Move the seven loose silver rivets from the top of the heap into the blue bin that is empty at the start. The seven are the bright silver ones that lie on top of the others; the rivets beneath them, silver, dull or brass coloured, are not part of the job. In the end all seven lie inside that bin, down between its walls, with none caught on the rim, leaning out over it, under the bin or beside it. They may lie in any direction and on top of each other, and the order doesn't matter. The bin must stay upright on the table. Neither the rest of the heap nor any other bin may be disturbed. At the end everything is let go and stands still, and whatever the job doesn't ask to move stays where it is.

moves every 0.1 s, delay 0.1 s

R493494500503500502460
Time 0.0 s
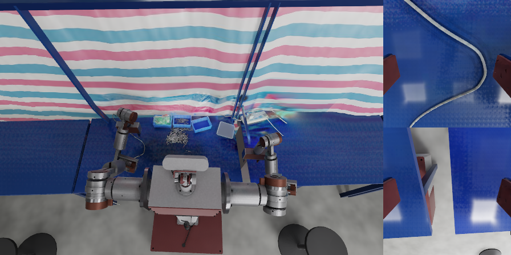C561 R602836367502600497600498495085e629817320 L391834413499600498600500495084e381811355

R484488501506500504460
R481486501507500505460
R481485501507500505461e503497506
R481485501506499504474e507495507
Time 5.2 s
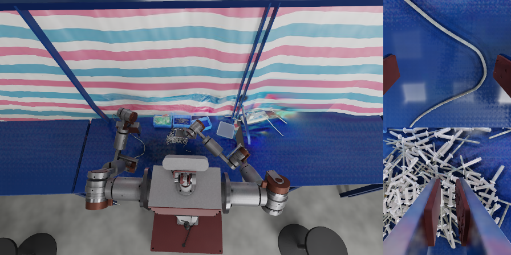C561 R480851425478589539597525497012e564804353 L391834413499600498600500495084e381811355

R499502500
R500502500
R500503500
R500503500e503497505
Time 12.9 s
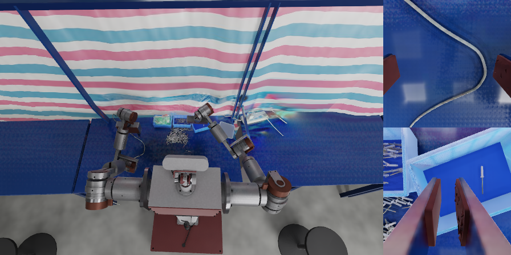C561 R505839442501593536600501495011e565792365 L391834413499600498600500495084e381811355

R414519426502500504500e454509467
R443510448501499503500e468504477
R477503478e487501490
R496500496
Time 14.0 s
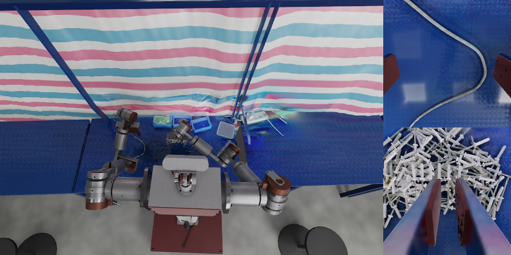C561 R475847418497592538600505495011e548795354 L391834413499600498600500495084e381811355

R499502500
R499502500
R500503501
R500503501
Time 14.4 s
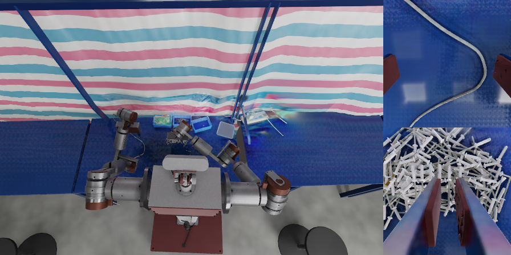C561 R475848418497592538600505495011e548795354 L391834413499600498600500495084e381811355

R499502500
R499502500
R500503500
R500503500
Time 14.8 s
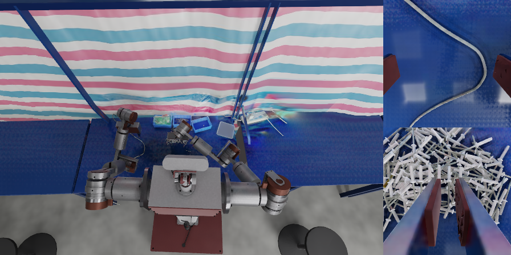C561 R475848418497592538600505495011e548796354 L391834413499600498600500495084e381811355

R500503500
R499502500
R500503500
R500503500e502498504
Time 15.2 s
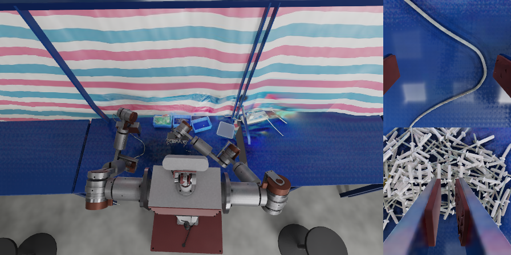C561 R475849418497592538600505495011e548796354 L391834413499600498600500495084e381811355

R500503500e502498504
hold
R499502500
R499502500
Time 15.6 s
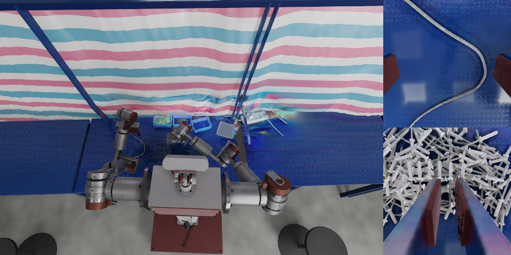C561 R474851418497592538600505495011e549796354 L391834413499600498600500495084e381811355

R500502500
R500503500
R500503500
R500503500
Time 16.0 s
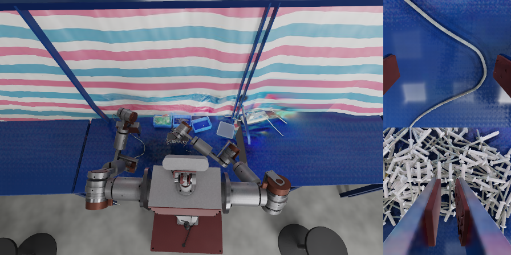C561 R474851418497592539600505495011e549796354 L391834413499600498600500495084e381811355

R500503500
R500502500
R500502500
R499502500
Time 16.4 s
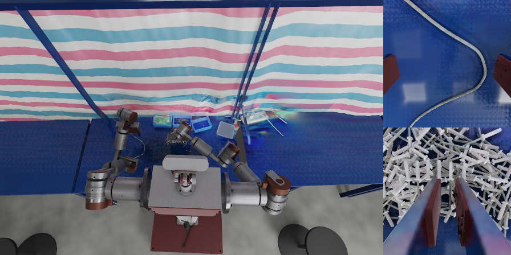C561 R474852418497592538600506495011e549796354 L391834413499600498600500495084e381811355

R499502500
R500502500
R500502500
R500502500
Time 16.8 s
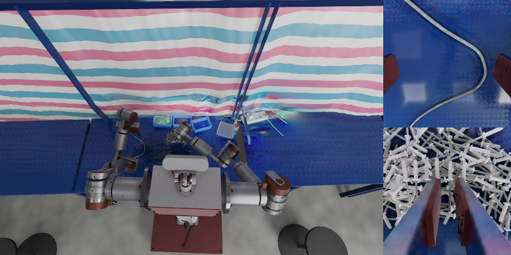C561 R474853418497592538600506495011e549796354 L391834413499600498600500495084e381811355

R500502500
R500502500
R500502500
R500500500
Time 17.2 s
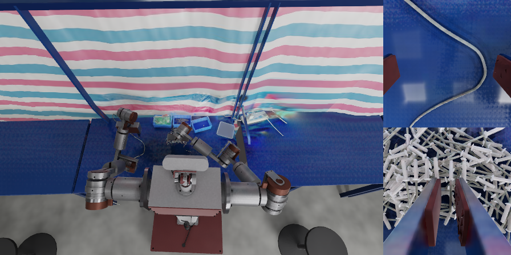C561 R474853418497592539600506495011e549796354 L391834413499600498600500495084e381811355

hold
hold
hold
R500500500500500500489
R500500500500500500489
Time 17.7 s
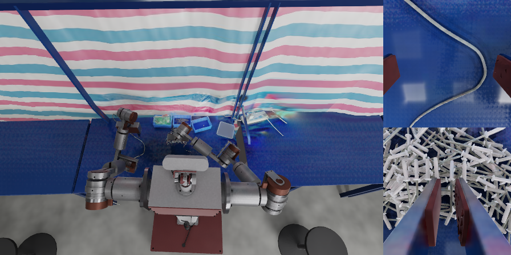C561 R474853418496592539600506495007e549796354 L391834413499600498600500495084e381811355

hold
hold
hold
R500495500
R500490500
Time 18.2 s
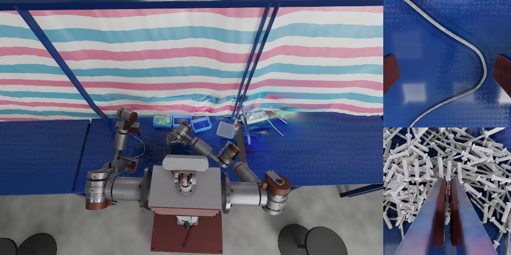C561 R474853418497592538600506495003e549796354 L391834413499600498600500495084e381811355

R506483504
R512478509
R519474516
R524472520
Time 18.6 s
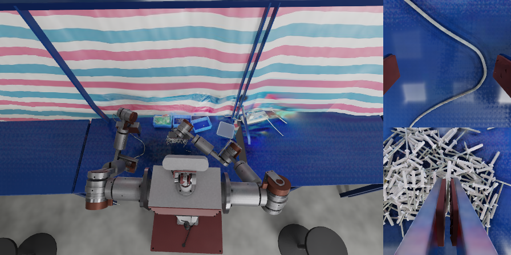C561 R478846421497592538600505495003e551795356 L391834413499600498600500495084e381811355

R516484513
R505496504
hold
hold
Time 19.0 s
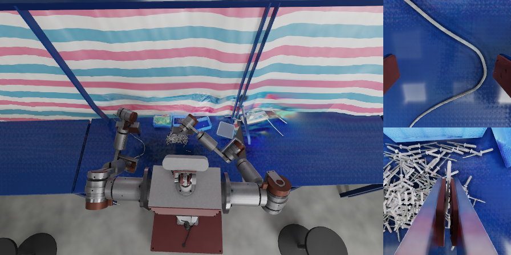C561 R484840425497592539600505494003e557793361 L391834413499600498600500495084e381811355

R523500518499500499498e514499508
R575497556498499496498e547496525
R617490581498500495498e571491534
R602486566499501497498e562490526
R548492529e529495511
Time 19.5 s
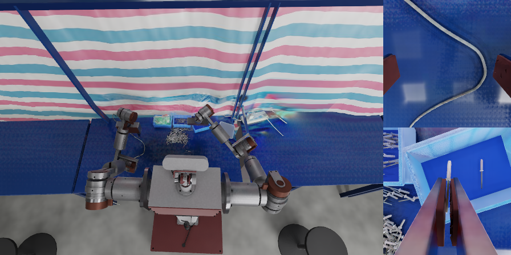C561 R516838446501593536600500497003e573791368 L391834413499600498600500495084e381811355

R510498506
hold
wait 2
R499506500
R499512500
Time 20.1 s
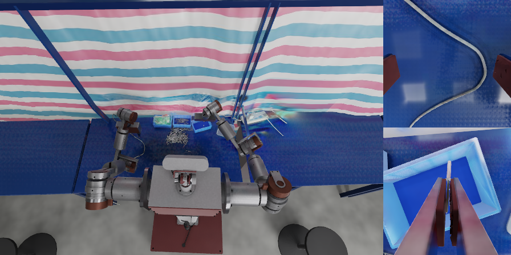C561 R523837450501593536600500496003e579790370 L391834413499600498600500495084e381811355

R500508500
R500508500
R500512500e493510490
R500509499e491509490
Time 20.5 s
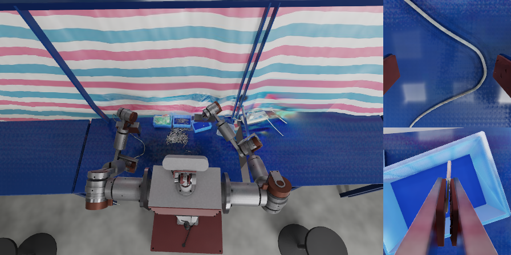C561 R523841450501593536600500496003e579792369 L391834413499600498600500495084e381811355

R499509498
R499512500
R500509500
R500509500
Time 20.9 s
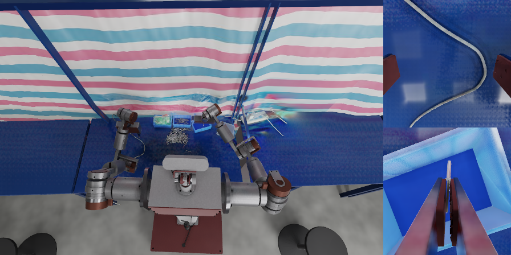C561 R523845450501593536600500496003e577795366 L391834413499600498600500495084e381811355

R500512500
R500514499e495508492
R500515500e494508491
R500509499500500500514
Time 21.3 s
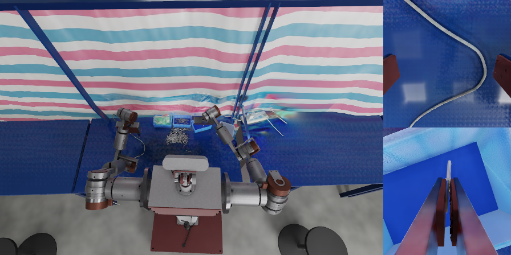C561 R523850450502593536600500496003e576797364 L391834413499600498600500495084e381811355

R500502499500500500508
hold
hold
hold
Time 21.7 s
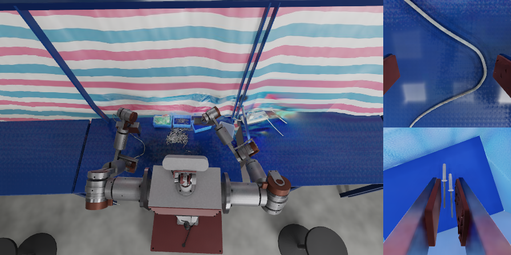C561 R523852450502593536600500496011e575797363 L391834413499600498600500495084e381811355

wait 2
R498482499
R497463498
R487457493
R478460487
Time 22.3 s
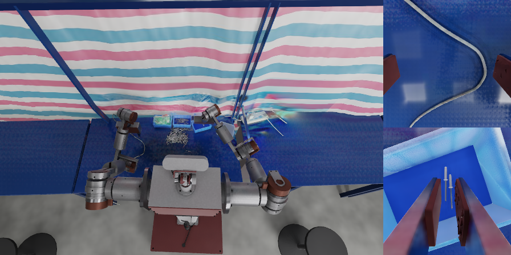C561 R522842448502593536600499496011e575795365 L391834413499600498600500495084e381811355

R484477491
R495493498
hold
hold
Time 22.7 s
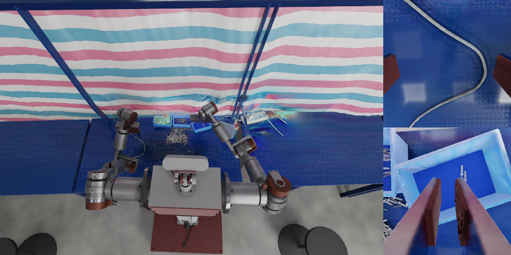C561 R516834446501593536600500497011e570792366 L391834413499600498600500495084e381811355

hold
R487506493e493502497
R455520473500499501500e476506487
R421532449501498502500e459509476
R406535434502498503500e450509469
R413528435502498504500e454507468
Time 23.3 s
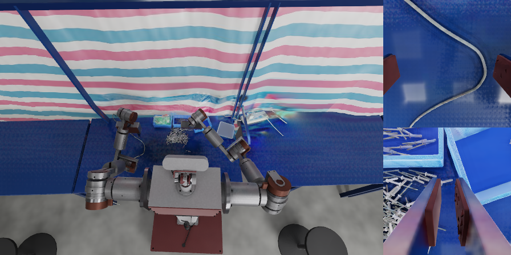C561 R494843433499593537600502496011e560794361 L391834413499600498600500495084e381811355

R441516453501498503500e469503477
R476505480e487501490
R495500496
hold
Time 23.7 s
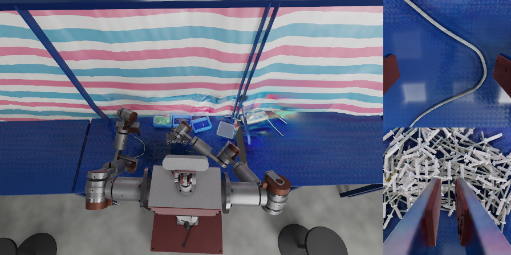C561 R473849418496592539600505498011e548796353 L391834413499600498600500495084e381811355

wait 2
R500501500
R500502500
R500503500
R500503500
R499502500
R499502500
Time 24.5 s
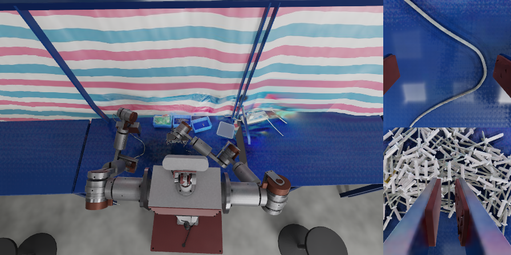C561 R473850418496592539600505498011e548796353 L391834413499600498600500495084e381811355

R500502500
R500503500
R500503500
R500503500
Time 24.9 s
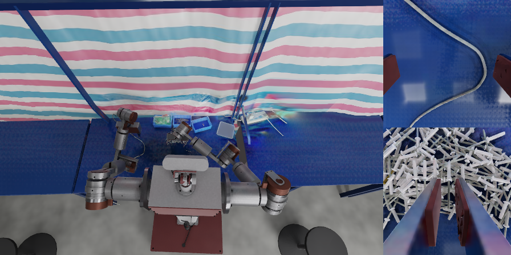C561 R473851418496592538600506498011e548796353 L391834413499600498600500495084e381811355

R500503500e504499504
R500502500e504499504
hold
R500502500
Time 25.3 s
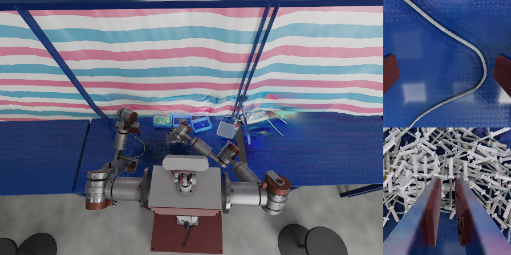C561 R473852418495592538600506498011e548796354 L391834413499600498600500495084e381811355

R500503500
R500502500
R500502500
R500503500
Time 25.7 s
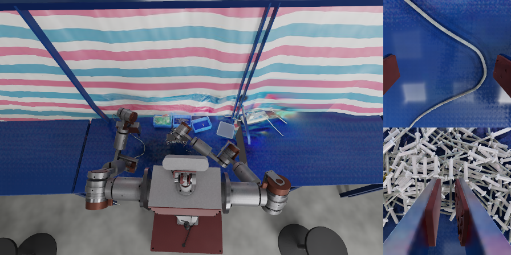C561 R473852418495592538600506498011e548796354 L391834413499600498600500495084e381811355

R500503500
R500502500
R500502500
hold
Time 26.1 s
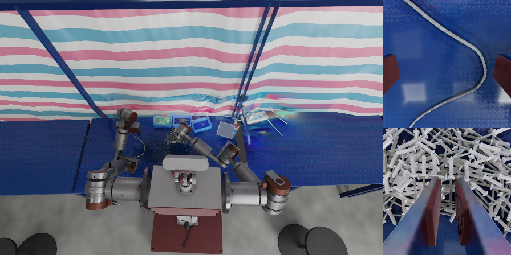C561 R472853418495592538600506498011e548796353 L391834413499600498600500495084e381811355

R500502500
R500502500
R500502500
R500500500
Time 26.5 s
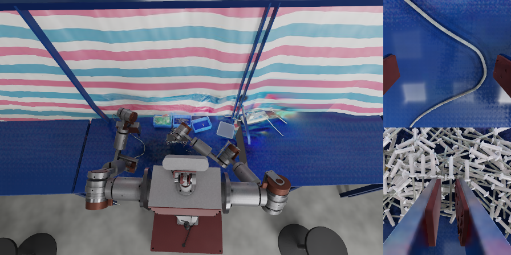C561 R472854418495592539600506498011e548796353 L391834413499600498600500495084e381811355

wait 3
R500500500500500500489
R500500500500500500489
hold
hold
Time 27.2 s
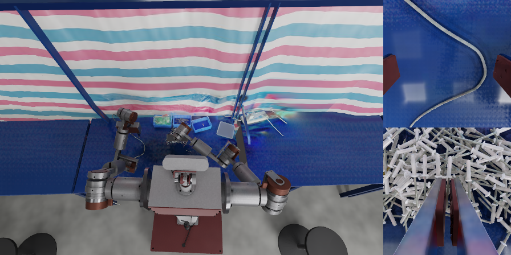C561 R472854418495592539600506498003e548796353 L391834413499600498600500495084e381811355

hold
R500495500
R500490500
R506483504
R512478509
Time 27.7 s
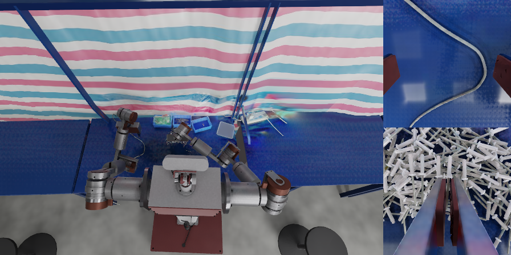C561 R473852418496592538600505498003e549796354 L391834413499600498600500495084e381811355

R520473516
R525469520
R516482513
R504495504
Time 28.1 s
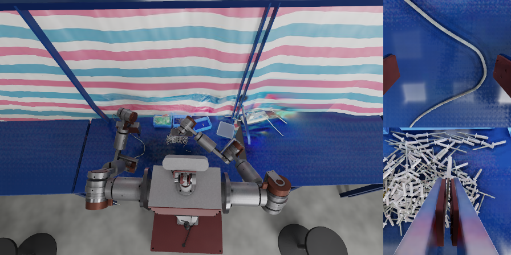C561 R481841424496592538600505498003e554794359 L391834413499600498600500495084e381811355

hold
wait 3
R523501518499500499498e514499508
R574499555498501496498e544496524
R614493580498503495498e567492532
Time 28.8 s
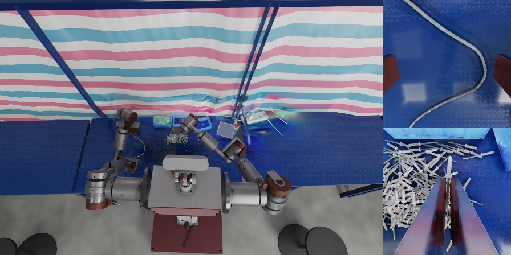C561 R489840429497593537600504499003e559793362 L391834413499600498600500495084e381811355

R599490565499503497498e558491525
R546494529e527495510
R509499506
hold
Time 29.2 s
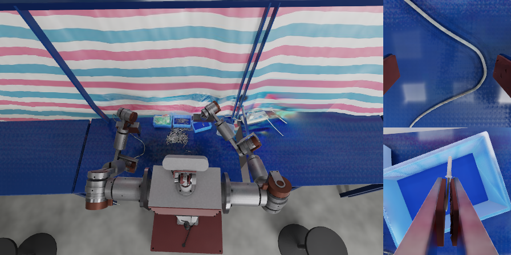C561 R521838449502593536600500496003e578791370 L391834413499600498600500495084e381811355

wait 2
R500506500
R500512500
R500508500
R500508500
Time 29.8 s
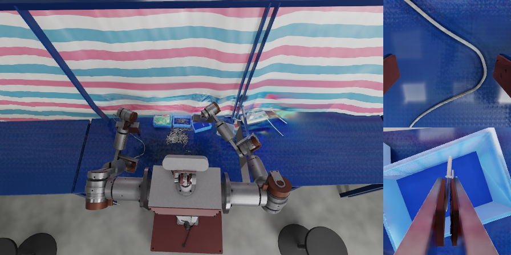C561 R520840449501593536600501496003e577792369 L391834413499600498600500495084e381811355

R500512500e493508491
R500509500e491508491
R499509499
R499512500
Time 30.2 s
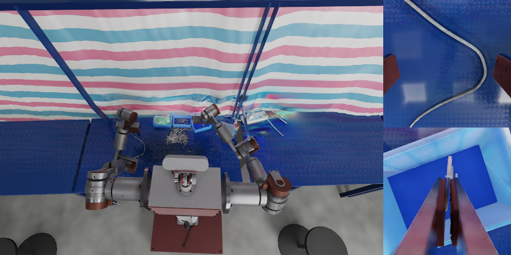C561 R520844449501593536600500496003e576794366 L391834413499600498600500495084e381811355

R500514500
R500514500
R500515500
R500515500
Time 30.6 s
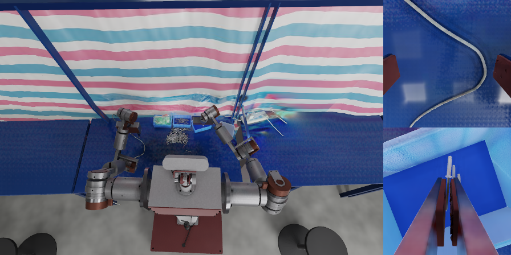C561 R520849449501593536600501496003e575796365 L391834413499600498600500495084e381811355

R500508499500500500514e495505494
R500502499500500500508e495503496
hold
hold
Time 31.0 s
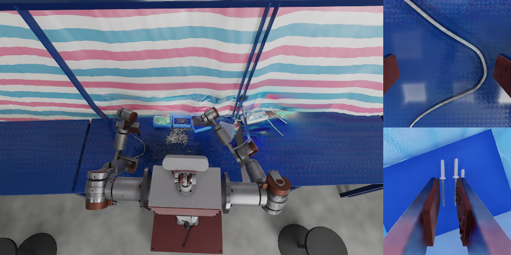C561 R520853449502593536600500496012e574797363 L391834413499600498600500495084e381811355

hold
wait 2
R498482499
R496463498
R487457493
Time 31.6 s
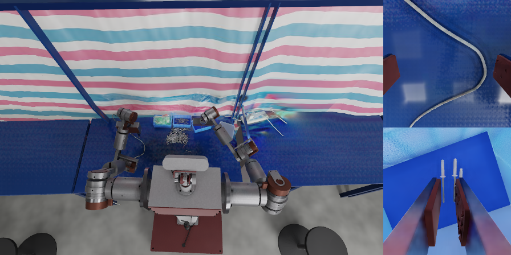C561 R520848448502593536600499496011e574796364 L391834413499600498600500495084e381811355

R478460487
R485477491
R495493498
hold
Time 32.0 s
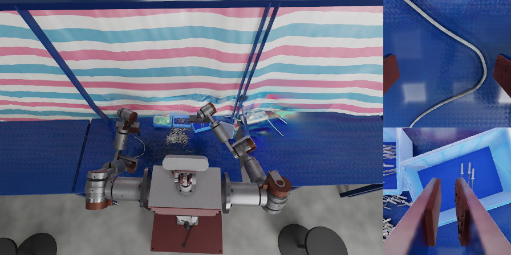C561 R513835445501593536600500497011e570792367 L391834413499600498600500495084e381811355

hold
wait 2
R476511488e486500495
R425531460e455500483
R390541436502500501500e434498470
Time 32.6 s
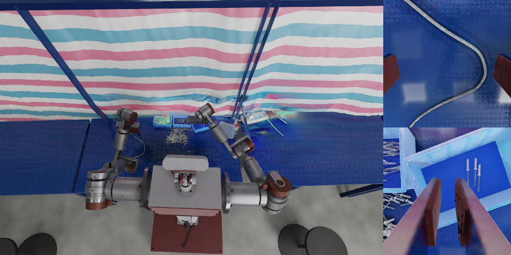C561 R506839442502593536600500495011e565792365 L391834413499600498600500495084e381811355

R409530443503499502500e445498472
R459512472e476499486
R492502495
hold
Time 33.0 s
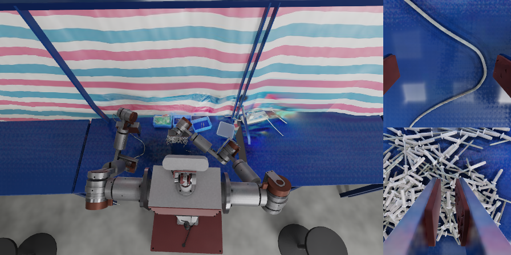C561 R477849425500592538600502496011e548792357 L391834413499600498600500495084e381811355

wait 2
R500501499
R500502499500499499500
R500502499500498499500
R499502499
R500502499500498500500
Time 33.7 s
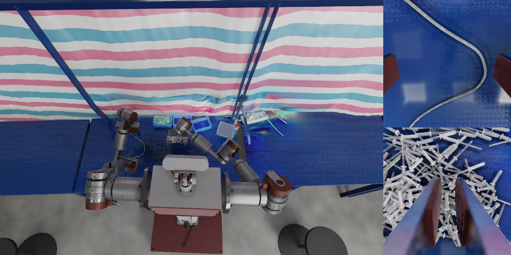C561 R477850425500592538600501497011e548792357 L391834413499600498600500495084e381811355

R500502499
R500503499500498500500
R499503499
R500503499500498499500
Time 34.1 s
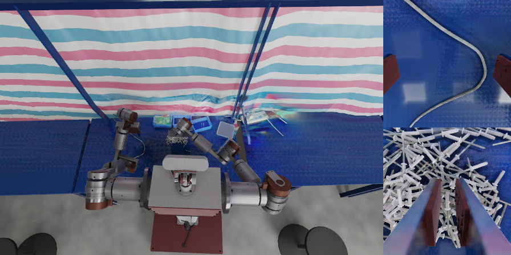C561 R477850425499592538600501499011e548792357 L391834413499600498600500495084e381811355

R500502499
R499502499500498500500
R499502499
R500502499500499499500
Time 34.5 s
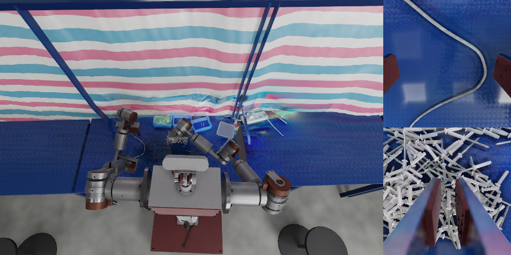C561 R476851425499592538600501502011e549792357 L391834413499600498600500495084e381811355

R500502499
R500502500
R500502500
R500503500
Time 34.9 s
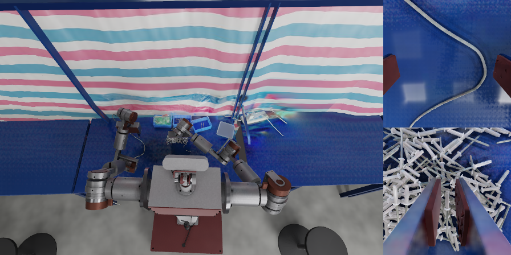C561 R477852425499592538600500503011e549793357 L391834413499600498600500495084e381811355

R500503500
R500502499
R500501499
R500501500
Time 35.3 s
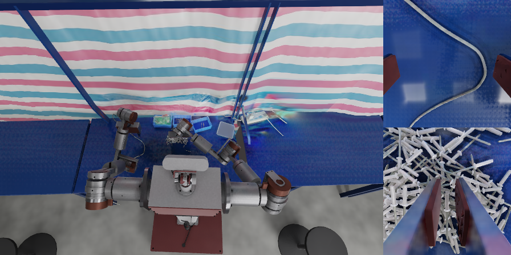C561 R477853425499592538600500503011e549793357 L391834413499600498600500495084e381811355

R500502500
hold
R500502500
hold
